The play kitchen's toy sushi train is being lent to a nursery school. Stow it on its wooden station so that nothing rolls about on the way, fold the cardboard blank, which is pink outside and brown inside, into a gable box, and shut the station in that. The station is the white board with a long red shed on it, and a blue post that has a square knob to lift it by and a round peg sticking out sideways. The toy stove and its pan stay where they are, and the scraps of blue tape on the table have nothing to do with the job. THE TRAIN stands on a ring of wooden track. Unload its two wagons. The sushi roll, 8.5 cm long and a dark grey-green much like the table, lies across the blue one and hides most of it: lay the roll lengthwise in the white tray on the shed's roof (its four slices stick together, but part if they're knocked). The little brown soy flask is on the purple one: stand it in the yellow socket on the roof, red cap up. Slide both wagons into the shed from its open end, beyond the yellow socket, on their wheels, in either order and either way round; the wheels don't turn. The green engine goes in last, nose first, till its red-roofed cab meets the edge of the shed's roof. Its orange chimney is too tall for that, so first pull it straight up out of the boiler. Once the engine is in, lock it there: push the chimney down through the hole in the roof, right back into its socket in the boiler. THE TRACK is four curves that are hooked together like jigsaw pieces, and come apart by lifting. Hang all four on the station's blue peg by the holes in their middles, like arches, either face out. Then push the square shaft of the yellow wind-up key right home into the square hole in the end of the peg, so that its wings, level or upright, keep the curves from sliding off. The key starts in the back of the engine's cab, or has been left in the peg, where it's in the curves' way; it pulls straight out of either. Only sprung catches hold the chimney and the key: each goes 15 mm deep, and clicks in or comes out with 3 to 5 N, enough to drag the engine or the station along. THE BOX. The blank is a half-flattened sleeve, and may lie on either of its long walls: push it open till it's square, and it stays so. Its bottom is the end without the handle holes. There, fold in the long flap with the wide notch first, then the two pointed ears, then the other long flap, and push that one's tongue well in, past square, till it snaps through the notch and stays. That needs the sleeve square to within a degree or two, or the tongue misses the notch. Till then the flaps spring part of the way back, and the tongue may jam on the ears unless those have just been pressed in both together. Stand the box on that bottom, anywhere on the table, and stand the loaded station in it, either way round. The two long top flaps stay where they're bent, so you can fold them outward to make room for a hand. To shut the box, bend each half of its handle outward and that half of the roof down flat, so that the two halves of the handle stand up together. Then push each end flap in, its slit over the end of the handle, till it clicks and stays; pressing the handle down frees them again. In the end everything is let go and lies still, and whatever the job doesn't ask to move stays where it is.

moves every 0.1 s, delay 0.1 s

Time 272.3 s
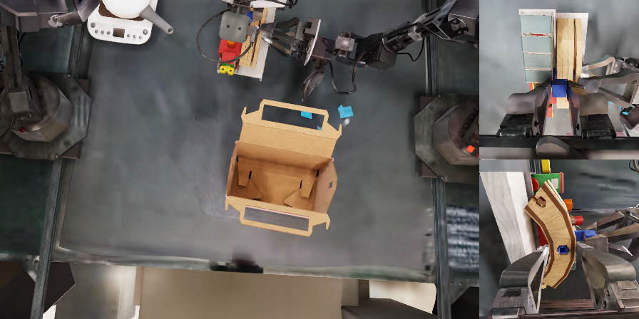C579 R514704364402499520500400497034 L507696367503600503598498479018

R499502500
hold
hold
R499501499500499500514
R499500500500500500514
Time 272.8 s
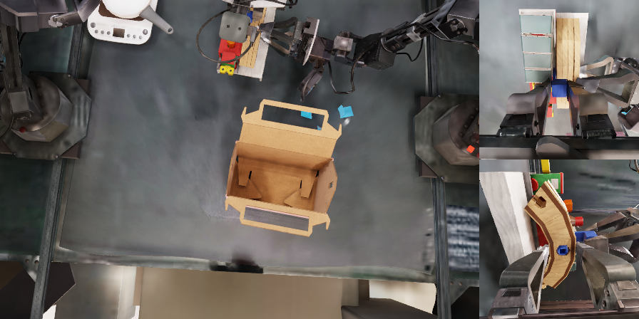C579 R513704364402499520500400497034 L507696367503600503598498479018

R500501500500500500512
hold
hold
hold
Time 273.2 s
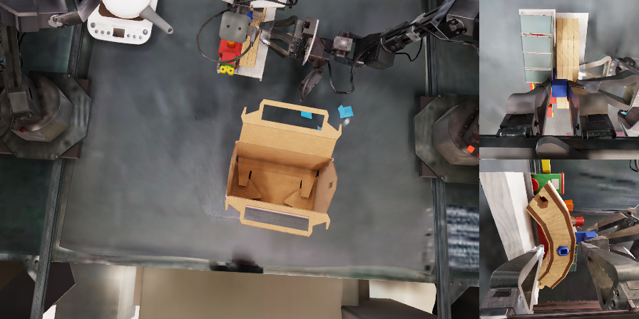C579 R513704364402499520500400497047 L507696367503600503598498479018

hold
R509499498
R517496497501499502500
R531497496
R541497498
R533497501
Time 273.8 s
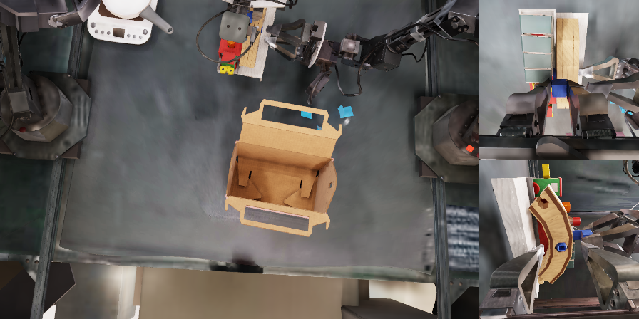C579 R518704362402498518502400497047 L507696367503600503598498479018

R534496499
R539498495501501499500
R543498496
R544499494499501500500
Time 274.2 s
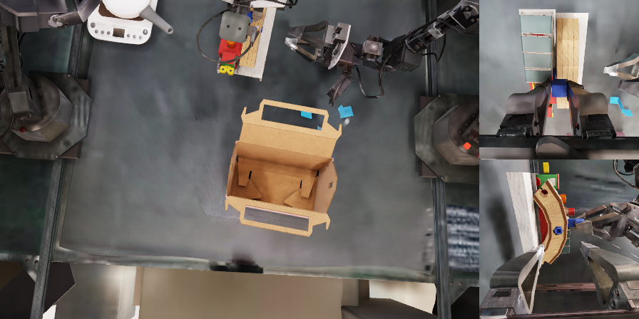C579 R530704361402497519502400495047 L507696367503600503598498479018

R545499491497500500500
R539499491497500500500
R526503493490503499500 L499501500499499500490
R515507494482505499500 L500500501500497500490
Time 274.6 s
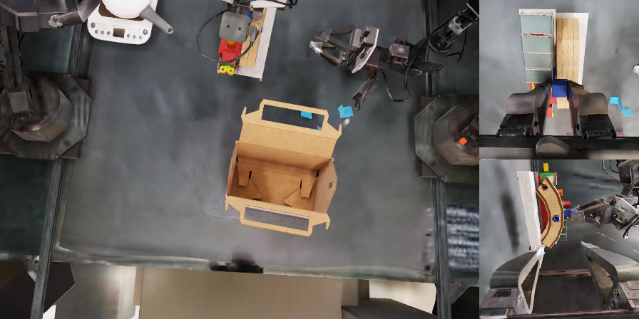C579 R543703359402497520502400498047 L507696367503600503598498479018

R507508492478505500500 L499502505499490500490
R503508489477504501500 L497504508499484500490
R501508489477504501500 L498504509498481500490
R502509489477504501500 L498506510498480500490
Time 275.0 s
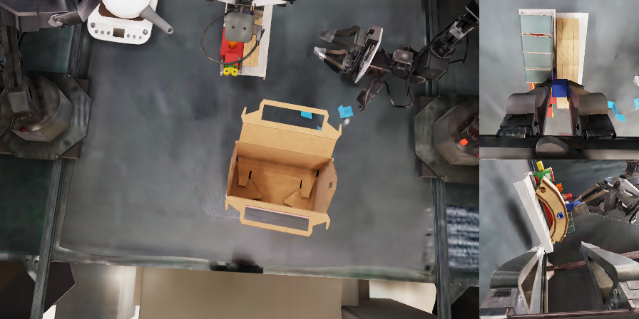C579 R544705358403500526506403522047 L507696368502600503600498492018

R503510491477505501500 L499508508498480500490
R503511491477505501500 L501508507498480500490
R503511491477505501500 L500509507498480500490
R503511490477505501500 L501508507498481500490
